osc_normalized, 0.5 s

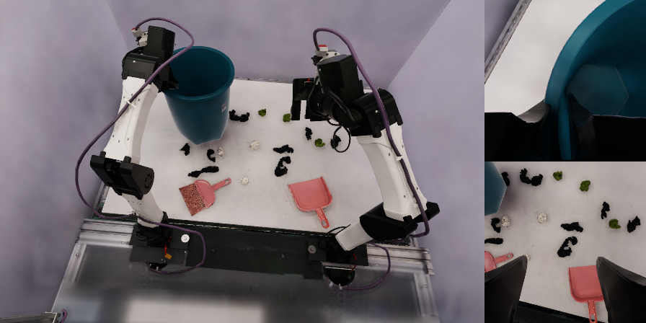R 308 -127 383, 74 20 -64, 21 -98 -7, 75. L 411 314 322, 64 38 -67, 51 -86 1, 10. Camera -161 19 947, 46 3 -89, 8 -100 1

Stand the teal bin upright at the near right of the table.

[-0.003, 0.001, -0.003, 0.000, 0.000, 0.000, -0.79, -0.075, -0.334, -0.006, 0.000, 0.005, -0.225, 1.00]
